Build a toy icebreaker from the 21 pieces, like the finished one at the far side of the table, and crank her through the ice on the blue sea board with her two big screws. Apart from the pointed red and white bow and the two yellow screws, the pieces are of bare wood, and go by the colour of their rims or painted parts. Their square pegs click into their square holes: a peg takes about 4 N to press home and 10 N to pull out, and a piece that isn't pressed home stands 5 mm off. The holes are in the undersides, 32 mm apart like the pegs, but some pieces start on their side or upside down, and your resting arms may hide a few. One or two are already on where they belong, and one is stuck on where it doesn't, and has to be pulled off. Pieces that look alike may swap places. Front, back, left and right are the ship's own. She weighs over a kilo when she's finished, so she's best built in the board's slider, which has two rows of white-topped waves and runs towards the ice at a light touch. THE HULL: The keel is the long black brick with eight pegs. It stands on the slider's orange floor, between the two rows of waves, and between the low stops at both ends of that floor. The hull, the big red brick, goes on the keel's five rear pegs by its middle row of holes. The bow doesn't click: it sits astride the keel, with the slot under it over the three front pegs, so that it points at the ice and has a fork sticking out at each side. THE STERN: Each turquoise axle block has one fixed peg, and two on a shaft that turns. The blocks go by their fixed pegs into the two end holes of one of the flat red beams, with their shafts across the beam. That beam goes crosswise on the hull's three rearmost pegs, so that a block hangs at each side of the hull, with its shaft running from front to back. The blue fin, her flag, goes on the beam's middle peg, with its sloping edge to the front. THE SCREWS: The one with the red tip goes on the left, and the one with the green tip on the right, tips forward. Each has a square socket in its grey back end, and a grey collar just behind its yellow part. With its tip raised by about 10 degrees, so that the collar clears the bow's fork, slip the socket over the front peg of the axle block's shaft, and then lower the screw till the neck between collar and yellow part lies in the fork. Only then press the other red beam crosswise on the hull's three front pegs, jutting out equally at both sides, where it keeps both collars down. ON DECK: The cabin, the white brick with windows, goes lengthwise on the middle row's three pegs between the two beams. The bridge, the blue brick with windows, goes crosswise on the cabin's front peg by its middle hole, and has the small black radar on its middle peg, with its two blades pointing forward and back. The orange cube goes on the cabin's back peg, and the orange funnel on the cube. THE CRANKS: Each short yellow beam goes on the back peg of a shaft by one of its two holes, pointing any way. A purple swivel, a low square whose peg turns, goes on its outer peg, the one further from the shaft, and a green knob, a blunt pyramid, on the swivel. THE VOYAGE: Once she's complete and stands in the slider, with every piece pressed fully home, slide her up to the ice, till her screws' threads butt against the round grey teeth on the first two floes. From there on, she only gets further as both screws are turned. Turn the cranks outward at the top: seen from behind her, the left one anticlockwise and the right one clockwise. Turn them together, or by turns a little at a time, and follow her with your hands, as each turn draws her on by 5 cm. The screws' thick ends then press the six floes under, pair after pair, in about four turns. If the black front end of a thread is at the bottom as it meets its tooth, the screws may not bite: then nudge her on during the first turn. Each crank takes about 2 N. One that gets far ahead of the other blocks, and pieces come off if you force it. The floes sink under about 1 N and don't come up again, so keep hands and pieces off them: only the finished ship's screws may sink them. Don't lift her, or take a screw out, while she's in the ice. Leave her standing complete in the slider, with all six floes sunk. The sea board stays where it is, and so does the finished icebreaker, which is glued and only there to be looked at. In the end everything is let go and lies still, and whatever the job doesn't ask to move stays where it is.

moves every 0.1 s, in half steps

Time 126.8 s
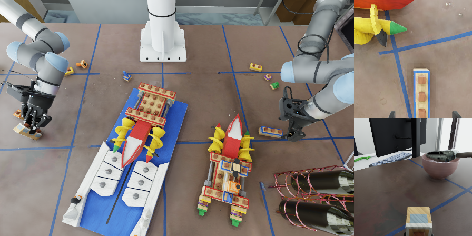C565 R355662307457551426414500551032 L621659311500600501517499599087

R510428502508500498490
R518398503514500497490
R559380513531500489490
R599368520545500484490
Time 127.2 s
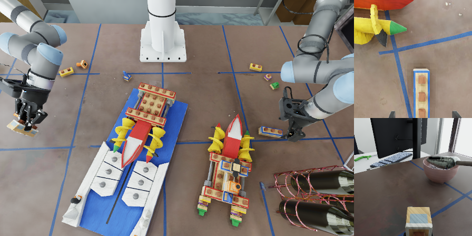C565 R357653307457554428414499551032 L621659311500600501517499599087

R643376528557498481490
R677384534565496477490
R700400539567496475490
R714410544569494473490
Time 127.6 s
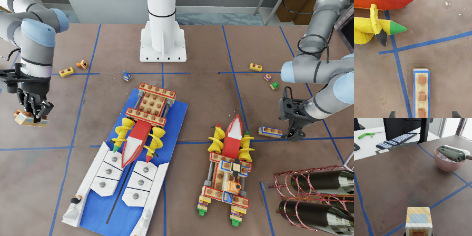C565 R378638311464576446413493549032 L621659311500600501517499599087

R722424544569494473490
R726432546567494473490
R730440546567494471490
R732446546567494471490
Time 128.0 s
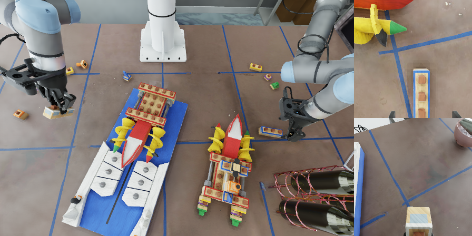C565 R405631316474592469411490544032 L621659311500600501517499599087

R732454546567494469490
R734460545565494469490
R736466545566494467490
R738470545566494467490
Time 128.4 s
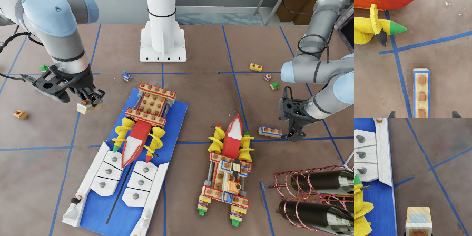C565 R433626322487599496408490539032 L621659311500600501517499599087

R738476545568492465490
R738482545568492463490
R724492542568492461490
R712502540566494461490
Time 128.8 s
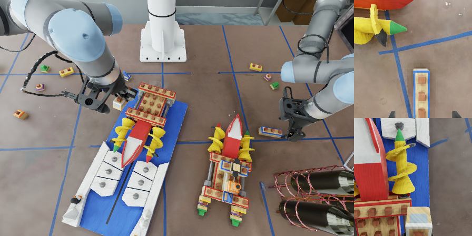C565 R461625328501597524406493533032 L621659311500600501517499599087

R673522530558494465490
R637542524551496468490
R589552514535498478490
R554558508523498485490
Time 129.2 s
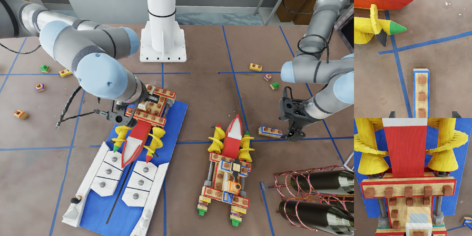C565 R478629331513589544405499531032 L621659311500600501517499599087

R530544507512498491490
R516530503506500494490
R510516502
R506508502
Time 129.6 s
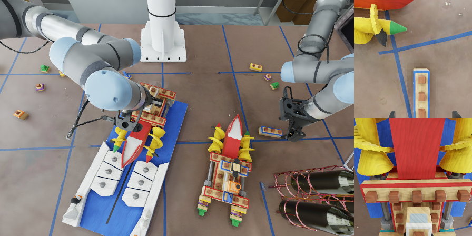C565 R480634331515587548405500530032 L621659311500600501517499599087

R504504502
hold
hold
hold
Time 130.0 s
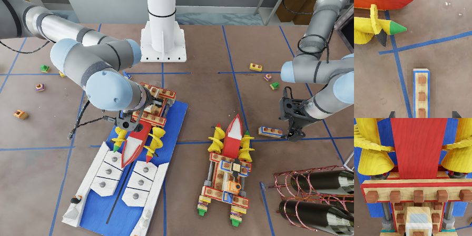C565 R481634331516586548405501531032 L621659311500600501517499599087

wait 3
R496502500498498500490
R494506502
R496508502
R498508502
R500506500
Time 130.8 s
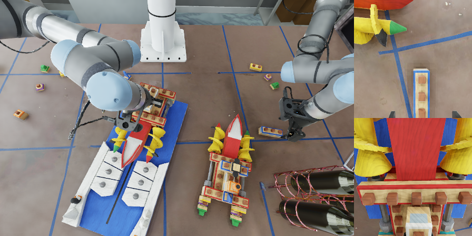C565 R480635331516587548405501530032 L621659311500600501517499599087

R500506500
R500508500
R500510500
R500510500
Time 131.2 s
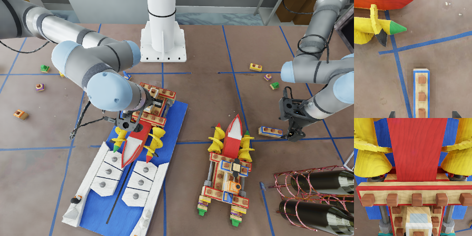C565 R480636331516587547405501530032 L621659311500600501517499599087

R500510500
R500510500
R500510502
R500510502
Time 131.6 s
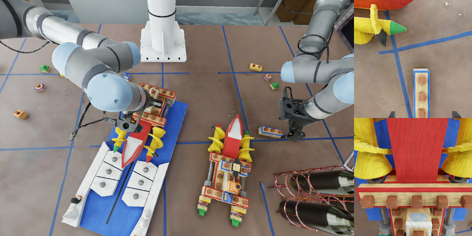C565 R481636331516587547405501530032 L621659311500600501517499599087

R500510502
R500510502
R498510502
R498508502
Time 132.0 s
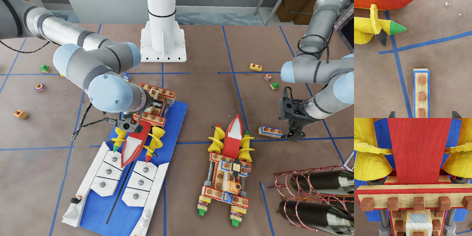C565 R480637331516587547405501530032 L621659311500600501517499599087

hold
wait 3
R498506500
R498510500500500498490
R496512502
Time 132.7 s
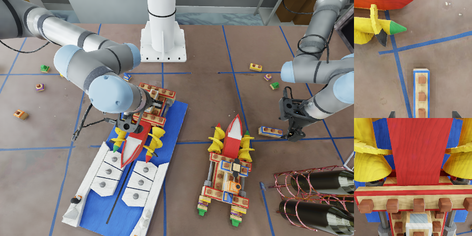C565 R480638331516587547405501530032 L621659311500600501517499599087

R496512502
R494514502
R494516502502500502490
R494516502
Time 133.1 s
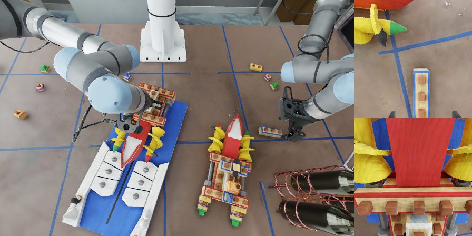C565 R480639331517586547405502530032 L621659311500600501517499599087

R494514502
R496510502
R496510500
R496506500
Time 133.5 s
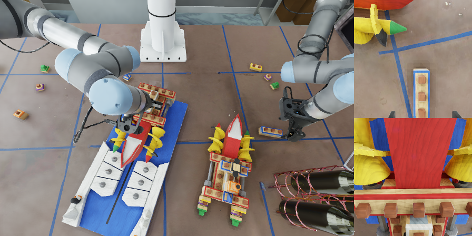C565 R480640331517586548404502530032 L621659311500600501517499599087

R498502500
R500500500500500500490
R500498500
R502498500
R502498500
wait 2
R500498500498500500514 L486514503500500500462
R500500500498500500512 L474528505500500500462
R496484492498500500512 L474550505500500500462
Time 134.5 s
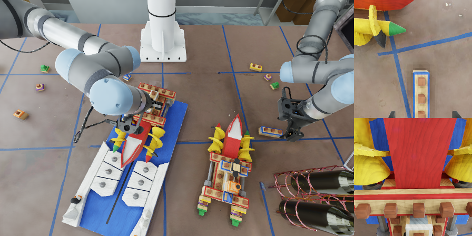C565 R480640331516586548405502530032 L619660312500600501517499599081

R495470484500500500512 L478568503
R485444477494490496511 L486568503498500500474
R477420471490482492500 L492564502498500500489
R454416510477460485500 L494544502
